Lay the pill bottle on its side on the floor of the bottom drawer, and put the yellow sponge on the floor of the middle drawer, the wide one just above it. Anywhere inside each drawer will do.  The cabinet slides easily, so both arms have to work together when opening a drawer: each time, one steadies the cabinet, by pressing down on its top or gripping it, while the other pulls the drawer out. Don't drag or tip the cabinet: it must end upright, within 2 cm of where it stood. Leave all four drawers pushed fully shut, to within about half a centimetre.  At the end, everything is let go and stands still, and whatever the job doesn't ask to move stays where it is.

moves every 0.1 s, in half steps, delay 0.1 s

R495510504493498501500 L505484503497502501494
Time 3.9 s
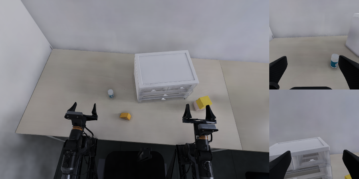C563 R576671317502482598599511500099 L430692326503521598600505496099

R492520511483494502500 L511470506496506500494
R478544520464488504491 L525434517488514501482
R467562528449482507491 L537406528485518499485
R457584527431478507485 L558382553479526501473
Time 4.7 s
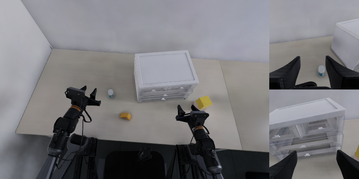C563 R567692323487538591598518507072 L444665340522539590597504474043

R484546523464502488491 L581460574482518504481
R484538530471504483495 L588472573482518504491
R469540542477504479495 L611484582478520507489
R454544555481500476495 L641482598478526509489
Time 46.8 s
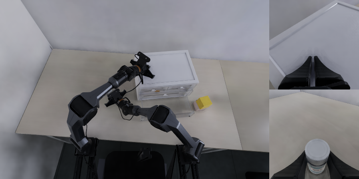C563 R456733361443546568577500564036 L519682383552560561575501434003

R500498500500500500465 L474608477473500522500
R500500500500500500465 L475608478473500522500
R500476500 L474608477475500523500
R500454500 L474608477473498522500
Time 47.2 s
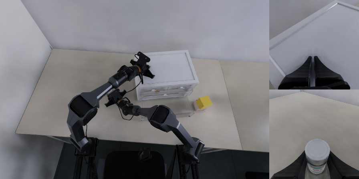C563 R456733361443547568577500564036 L519682383552560560575501434003

R500436500 L475608478473498522500
R499420502 L474608477473498522500
R501438503 L474608477473500522500
R501460503 L473608479473498522500
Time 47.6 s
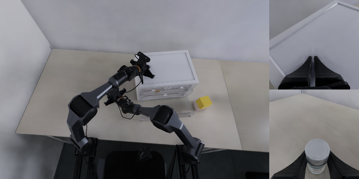C563 R456725361443547567576500565036 L519682383552560560575501434003

R499480502 L474608477475500523500
R499488502 L474608477473498522500
R499486502 L474608477475500523500
R499486502 L474608477475500523500
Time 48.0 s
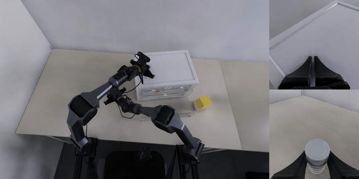C563 R456723361443547567576500565036 L519682383552560560575501434003

R499486502 L475608478473500522500
R499486502 L475608478473498522500
R499486502 L474608477475498523500
R499486502 L474608477473498522500
R499488502 L473608479473498522500
R499490502 L473608479473498522500
R499492502 L474608477473500522500
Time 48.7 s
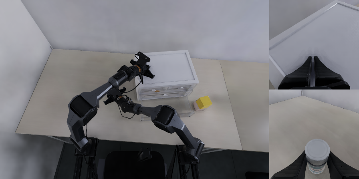C563 R456723361443547568576500564036 L519682383552560561575501434003

R499492502 L475608478473500522500
R500492500 L474608477475500523500
R500492500 L474608477473498522500
R500492500 L475608478473498522500
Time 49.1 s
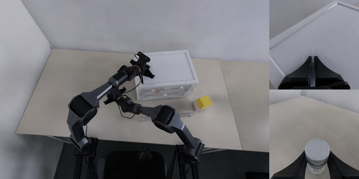C563 R455722361443547568576500564036 L519682383552560560575501434003

R500492500 L475608478473500522500
R500494500 L474608477473500522500
R500494500 L474608477475500523500
R500494500 L475608478475498523500
R500496500 L475608478473498522500
R500496500 L473608479474498520500
R500496500 L473608479473498522500
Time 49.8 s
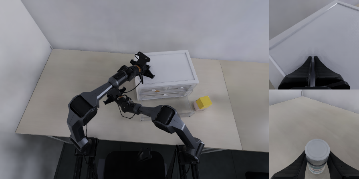C563 R455722361443547568576500564036 L519682383552560560575501434003

R500496500 L473608479475500523500
R500492496503494495490 L474608477475500523500
R500488491506488489490 L475608478475500523500
R502484479509472478490 L474608477474498520500
R506482467513460466490 L474608477473498522500
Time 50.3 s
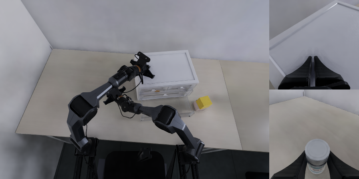C563 R455720360442547566574497568036 L519682383552560560575501434003

R518486448519442451490 L474608477473498522500
R528488438523432442490 L474608477475500523500
R545494431526426437490 L474608477473498522500
R561500430528424433490 L474608477473498522500
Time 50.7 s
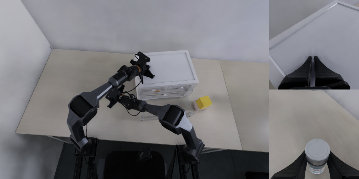C563 R458716353436557551546475585036 L519682383552560560575501434003

R581504436530424430490 L473608479473498522500
R595506439530426430490 L473608479473498522500
R612508445528428429490 L474608477474500520500
R623510449526430428490 L475608478473500522500
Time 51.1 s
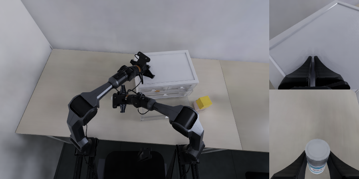C563 R470714342441573534493453588036 L519682383552560560575501434003

R634514455522434428490 L474608477475500523500
R639518457520438427490 L474608477475498523500
R640518465514444430490 L475608478473498522500
R639518471512452434490 L473608479473498522500
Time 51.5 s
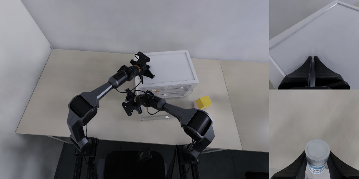C563 R491714335461588526444455570036 L519682383552560560575501434003

R635516482506460440490 L473608479473498522500
R631514491506468445490 L474608477473498522500
R622510500503474450490 L474608477473500522500
R615506504503480454490 L475608478473498522500
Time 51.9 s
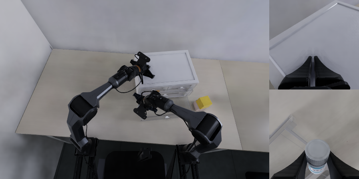C563 R511714333484596524419473552036 L519682383552560560575501434003

R605502507502484461490 L474608477475500523500
R596502507501488464490 L474608477473498522500
R585504506500490469490 L474608477473498522500
R577506504500492470490 L474608477475500523500
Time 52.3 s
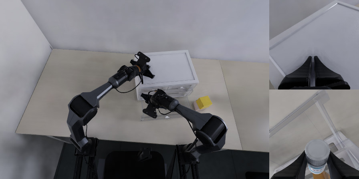C563 R527713335500597526411488544036 L519682383552560560575501434003

R564520502500496475490 L473608479473498522500
R554534501499498479490 L473608479473498522500
R538556500498498486490 L474608477473500522500
R525574500498498490490 L475608478473500522500
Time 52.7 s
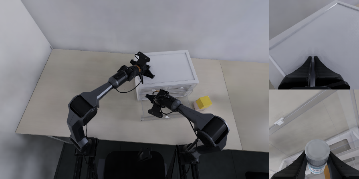C563 R536715336510596527409498542036 L519682383552560560575501434003

R513584500498500495490 L474608477475500523500
R508586497 L474608477475498523500
R506572497 L475608478473498522500
R506560497 L474608477474498520500
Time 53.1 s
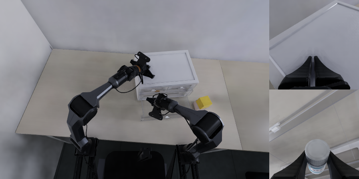C563 R538727336512596527409500541036 L519682383552560560575501434003

R506542497 L473608479473498522500
R505532494 L473608479473498522500
R507522495 L474608477475500523500
R508518493 L474608477475500523500
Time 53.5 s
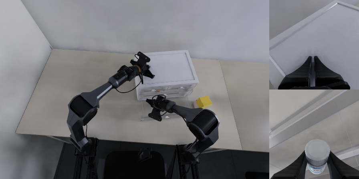C563 R538732337512595527409499542036 L519682383552560560575501434003

R508516493496498495517 L475608478473500522500
R509514491496498495517 L475608478473498522500
R509514491496500495514 L474608477473498522500
R508514493 L474608477473498522500
